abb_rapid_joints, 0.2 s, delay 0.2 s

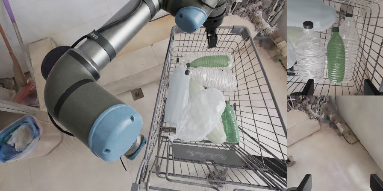R joints -72 -54 -110 -79 83 14, 373 -529 845, 48 0 -88, 3 -100 1, 88. L joints -113 -97 -92 -77 80 -128, 446 101 693, 1 -15 -99, 97 25 -3, 78. Camera -16 198 1360, 23 17 -96, 24 -96 -11
T_ROB_R: MoveAbsJ [-71.8,-54.3,-110.5,-79.3,82.7,14.5], vmax, fine, tool0;
T_ROB_R: g_MoveTo 87.6;
T_ROB_L: MoveAbsJ [-112.5,-96.8,-92.4,-76.8,80.4,-127.7], vmax, fine, tool0;
T_ROB_L: g_MoveTo 78.4;

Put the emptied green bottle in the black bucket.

T_ROB_L: MoveAbsJ [-114.2,-101.7,-101.4,-62.4,80.7,-130.6], vmax, fine, tool0;
